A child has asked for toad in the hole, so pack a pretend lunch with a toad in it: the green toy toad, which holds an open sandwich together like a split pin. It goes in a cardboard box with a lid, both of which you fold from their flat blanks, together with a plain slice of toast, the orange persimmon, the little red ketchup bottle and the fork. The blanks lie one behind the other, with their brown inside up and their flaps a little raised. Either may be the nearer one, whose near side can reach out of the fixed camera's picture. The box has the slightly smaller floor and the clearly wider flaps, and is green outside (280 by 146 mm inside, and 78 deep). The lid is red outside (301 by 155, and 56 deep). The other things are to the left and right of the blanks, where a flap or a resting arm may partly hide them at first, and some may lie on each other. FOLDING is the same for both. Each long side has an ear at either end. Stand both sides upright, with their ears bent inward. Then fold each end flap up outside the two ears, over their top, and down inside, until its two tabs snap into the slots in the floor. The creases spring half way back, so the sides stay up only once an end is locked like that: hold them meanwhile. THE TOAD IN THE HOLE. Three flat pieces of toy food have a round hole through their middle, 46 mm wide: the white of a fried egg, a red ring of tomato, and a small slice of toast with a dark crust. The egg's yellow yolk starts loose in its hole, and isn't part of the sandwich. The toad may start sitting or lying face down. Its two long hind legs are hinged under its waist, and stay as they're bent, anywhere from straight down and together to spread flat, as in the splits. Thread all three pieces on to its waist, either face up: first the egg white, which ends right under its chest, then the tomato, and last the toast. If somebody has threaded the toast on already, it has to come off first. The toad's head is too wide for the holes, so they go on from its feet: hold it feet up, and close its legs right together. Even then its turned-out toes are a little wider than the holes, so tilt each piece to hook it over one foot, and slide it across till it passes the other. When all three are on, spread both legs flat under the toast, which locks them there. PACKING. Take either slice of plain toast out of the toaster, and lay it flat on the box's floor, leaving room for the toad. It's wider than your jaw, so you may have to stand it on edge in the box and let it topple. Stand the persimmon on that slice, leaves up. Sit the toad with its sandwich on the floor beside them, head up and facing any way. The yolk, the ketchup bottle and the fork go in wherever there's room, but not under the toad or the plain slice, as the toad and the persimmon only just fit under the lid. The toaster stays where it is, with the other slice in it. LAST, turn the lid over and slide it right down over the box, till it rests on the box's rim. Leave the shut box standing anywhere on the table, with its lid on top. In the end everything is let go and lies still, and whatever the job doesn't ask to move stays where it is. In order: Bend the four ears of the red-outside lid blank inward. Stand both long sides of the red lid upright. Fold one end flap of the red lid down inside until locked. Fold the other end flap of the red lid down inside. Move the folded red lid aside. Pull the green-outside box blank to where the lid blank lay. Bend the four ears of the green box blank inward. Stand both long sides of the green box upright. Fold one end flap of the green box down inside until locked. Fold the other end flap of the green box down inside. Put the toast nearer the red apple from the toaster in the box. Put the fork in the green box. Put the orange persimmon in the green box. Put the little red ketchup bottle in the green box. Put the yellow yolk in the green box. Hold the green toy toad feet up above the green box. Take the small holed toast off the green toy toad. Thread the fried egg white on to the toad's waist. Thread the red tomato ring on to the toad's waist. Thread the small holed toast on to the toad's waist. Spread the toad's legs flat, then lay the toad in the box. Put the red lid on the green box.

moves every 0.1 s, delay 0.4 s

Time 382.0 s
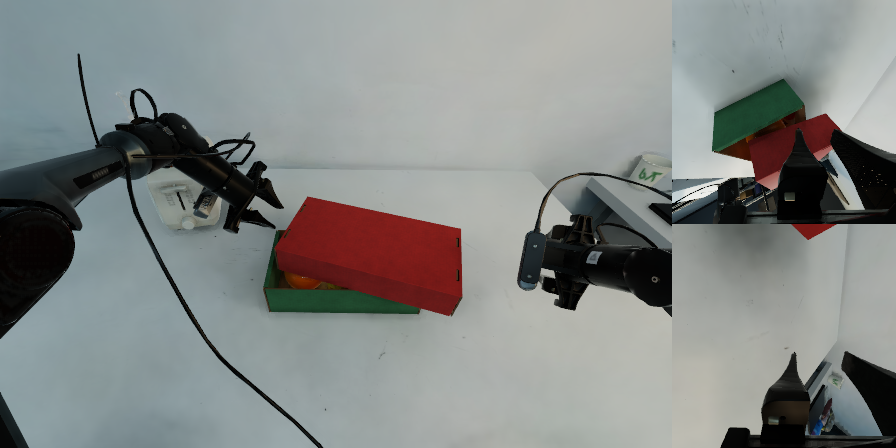C543 R588600331505578562527439575051 L472596355554581521525460588039

R463498488490489512500 L498499500503498502500
R484503492494493504500 L496499501502499502500
R491504494496495501500 L496498501
R493504494496496501500 L496498501
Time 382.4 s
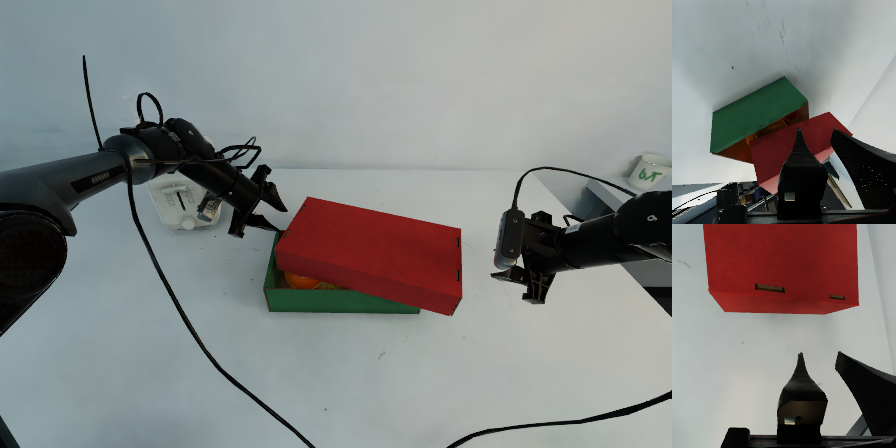C543 R568597327474585546532463587041 L474597354553582523525459587039

R493504495496496501500 L496498501
R493504494496496501500 L496498501
R493504495496496501500 L496498501
R493504494496496501500 L497498501
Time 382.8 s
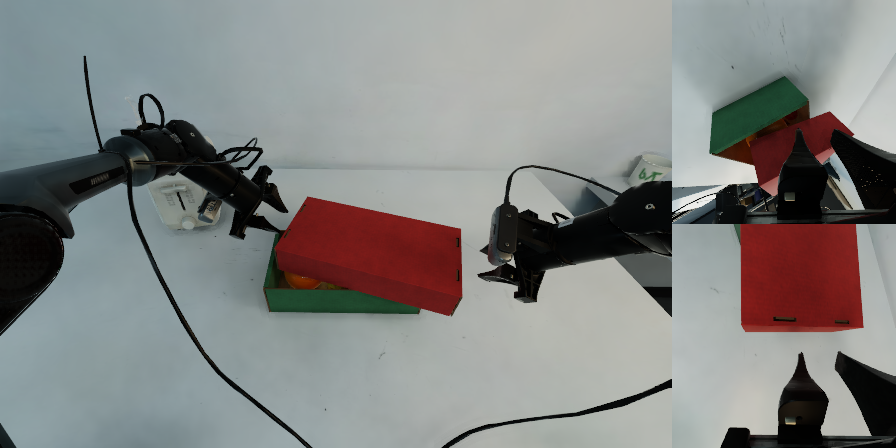C543 R566597327471585544531465588041 L474597354553582524525458587039

R493504494496496501500 L498498501
R493504494496496501500
R493504495496496501500
R493504495496496501500
R494503496497496501500
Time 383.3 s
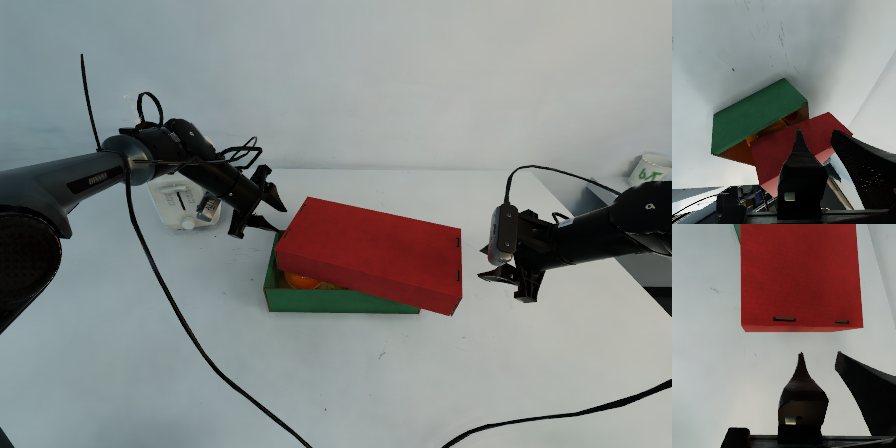C543 R566597327471585544531465588041 L473597354551582525526458587039

R494503496498497501500
R495503496498497501500
R495503496498497501500
R495503496498497501500
